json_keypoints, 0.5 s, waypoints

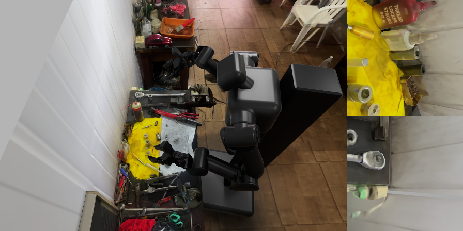R 478 -342 188, 78 20 -59, 24 -97 0, 103. L 415 210 108, 79 -26 -55, -31 -95 0, 61. Camera 193 668 1276, 11 -53 -84, -98 -20 0
{"right": {"points": [383.7, -365.6, 258.5, 462.8, -282.0, 188.3, 493.0, -401.3, 187.9]}, "left": {"points": [319.7, 241.4, 173.9, 402.2, 171.7, 107.8, 427.5, 248.6, 107.8]}}

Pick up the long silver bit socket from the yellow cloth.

{"left": {"points": [333.8, 230.9, 165.1, 419.0, 168.1, 99.0, 439.6, 232.8, 99.1]}}
